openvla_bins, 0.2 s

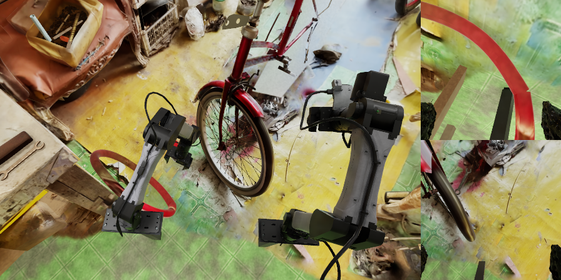R 341 -56 734, 2 -4 100, 100 3 -2, 94. L -172 122 1224, -35 60 72, 90 42 9, 83. Camera 1424, 1 -45 -89

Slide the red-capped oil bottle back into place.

128 128 128 128 128 128 255 122 111 131 139 134 118 208
